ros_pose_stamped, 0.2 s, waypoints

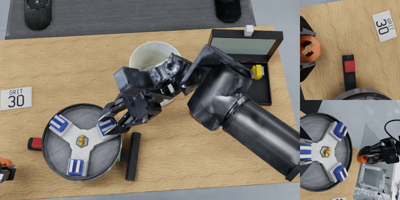R 383 59 147, -29 76 -59, 93 36 0, 28. L 309 311 102, 29 -9 -95, -28 -96 0, 44. Camera 121 -14 895, 39 -3 -92, -7 -100 0
right_pose: {position: {x: 0.3833, y: 0.0587, z: 0.1465}, orientation: {x: -0.503, y: -0.735, z: -0.257, w: 0.376}}
right_gripper: {position: 0.0278}
left_pose: {position: {x: 0.3091, y: 0.3108, z: 0.1018}, orientation: {x: 0.978, y: -0.142, z: 0.153, w: 0.023}}
left_gripper: {position: 0.0438}

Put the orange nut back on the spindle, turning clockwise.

right_pose: {position: {x: 0.3841, y: 0.0586, z: 0.1456}, orientation: {x: -0.504, y: -0.734, z: -0.255, w: 0.376}}
right_gripper: {position: 0.0000}
left_pose: {position: {x: 0.3101, y: 0.3112, z: 0.1039}, orientation: {x: 0.978, y: -0.142, z: 0.154, w: 0.023}}
left_gripper: {position: 0.0000}
